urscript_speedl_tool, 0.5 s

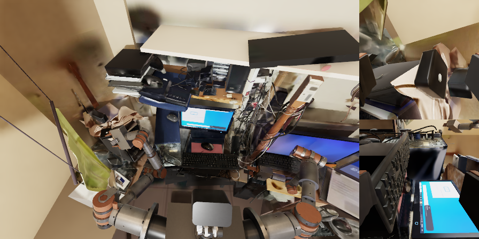R 479 1109 425, -96 -1 26, 1 -100 0, 66. L -450 827 517, -87 47 14, -37 -81 46, 72. Camera 1183, -1 77 64, 100 2 0

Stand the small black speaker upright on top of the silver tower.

speedl(in_tool([0.000, 0.000, 0.000, 0.00, 0.00, 0.00]), a=5) # right
rq_move(21) # right
speedl(in_tool([-0.013, -0.026, 0.069, -0.82, -0.19, -0.49]), a=5) # left
rq_move(0) # left
